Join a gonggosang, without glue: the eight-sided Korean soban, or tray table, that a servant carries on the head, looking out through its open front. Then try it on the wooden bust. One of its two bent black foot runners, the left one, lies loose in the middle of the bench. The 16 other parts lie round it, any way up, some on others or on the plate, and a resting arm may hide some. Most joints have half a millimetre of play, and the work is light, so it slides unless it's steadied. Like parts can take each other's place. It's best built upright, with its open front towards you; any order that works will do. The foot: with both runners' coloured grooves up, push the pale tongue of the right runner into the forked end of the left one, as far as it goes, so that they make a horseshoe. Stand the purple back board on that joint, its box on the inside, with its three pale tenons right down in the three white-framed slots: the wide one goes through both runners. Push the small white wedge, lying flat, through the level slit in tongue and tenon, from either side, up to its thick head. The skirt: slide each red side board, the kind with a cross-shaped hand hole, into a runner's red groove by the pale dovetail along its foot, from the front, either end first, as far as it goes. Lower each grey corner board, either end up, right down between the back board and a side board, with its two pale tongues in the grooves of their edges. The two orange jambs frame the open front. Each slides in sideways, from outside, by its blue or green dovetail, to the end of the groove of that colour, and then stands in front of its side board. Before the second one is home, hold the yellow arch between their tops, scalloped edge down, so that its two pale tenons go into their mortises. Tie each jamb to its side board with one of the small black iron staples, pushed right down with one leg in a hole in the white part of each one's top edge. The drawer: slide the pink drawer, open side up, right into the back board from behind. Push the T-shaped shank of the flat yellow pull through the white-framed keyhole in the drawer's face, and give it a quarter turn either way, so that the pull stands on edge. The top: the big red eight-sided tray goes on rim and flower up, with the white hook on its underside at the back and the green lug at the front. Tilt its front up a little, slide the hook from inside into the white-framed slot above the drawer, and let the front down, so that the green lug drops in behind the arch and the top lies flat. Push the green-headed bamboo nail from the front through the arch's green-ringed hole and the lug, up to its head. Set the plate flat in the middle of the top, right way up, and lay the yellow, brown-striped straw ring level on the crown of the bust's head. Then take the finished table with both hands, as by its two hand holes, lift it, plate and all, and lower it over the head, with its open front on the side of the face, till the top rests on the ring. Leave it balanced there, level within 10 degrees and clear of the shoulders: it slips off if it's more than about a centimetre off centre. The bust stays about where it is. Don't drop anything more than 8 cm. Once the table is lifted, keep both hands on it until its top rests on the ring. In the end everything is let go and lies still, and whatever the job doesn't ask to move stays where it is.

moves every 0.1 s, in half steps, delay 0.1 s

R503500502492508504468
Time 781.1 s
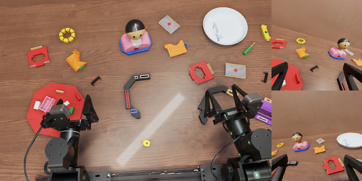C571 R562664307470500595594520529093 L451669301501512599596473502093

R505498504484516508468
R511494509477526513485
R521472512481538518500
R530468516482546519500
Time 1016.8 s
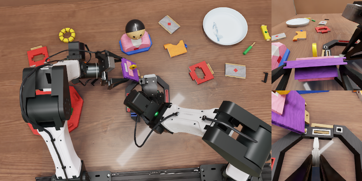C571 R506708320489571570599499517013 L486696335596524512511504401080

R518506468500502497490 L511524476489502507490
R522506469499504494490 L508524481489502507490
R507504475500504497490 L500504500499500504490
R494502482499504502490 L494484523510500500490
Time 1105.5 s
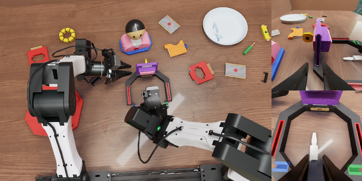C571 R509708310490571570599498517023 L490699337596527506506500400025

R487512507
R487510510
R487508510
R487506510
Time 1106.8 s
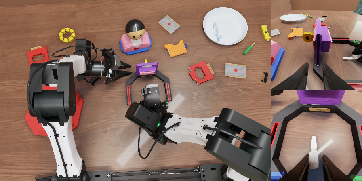C571 R509710312489571570599498517023 L490699337596528506507500400025

R492504497
R494502498
R494502498
R495502496499500502477
R495502496499500502477
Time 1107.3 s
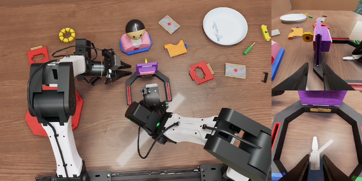C571 R508710313489571570599498517019 L490699337596528506507500400025

R495504496499500502487
R495504496499500502487
R495502496499500502487
R497502495
R497504495
R497502498
R500502497
R498502496
R498504496
R498502496
hold
R487478507501500506490 L507504498
R475452516504500511490 L515508494497498500500
R476458527504500508490 L521510493
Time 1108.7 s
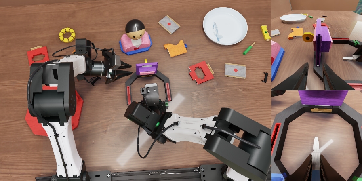C571 R507710313488571569598499518014 L491699337596528507507501400025

R486468537503502505490 L524514486490498500500
R497472546504504501490 L521518486489498501500
R504478547504504498490 L518518487487498500500
R502476545505504497490 L516518487490498500500
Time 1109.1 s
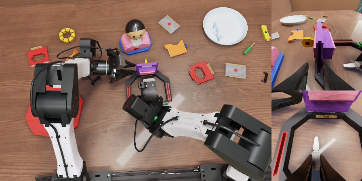C571 R505708317486573567598503517013 L495699338596527507506503400025

R501474547507504498490 L514516488490498500500
R501472547508504499490 L511518486490498500500
R502474542507504498490 L508516486492500501500
R503474535507502498490 L507516485492500501500
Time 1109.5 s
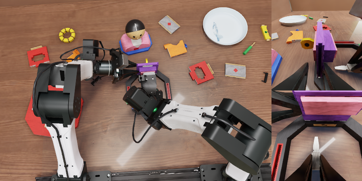C571 R505708322488574566599502515013 L497699338596527507507502400025

R503480525507502498490 L503514487494500501490
R508486516507502498490 L501514486494500501490
R510490513507502498490 L500514487494500501495
R513490513508502496490 L500514487
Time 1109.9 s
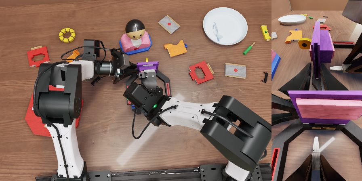C571 R506709324488575566599502515013 L497700337596527507507501400015

R517494511507502495490 L500512490
R519496508507502495490 L501508493
R518496506507502495490 L500506497
R518494504505502494490 L500504500
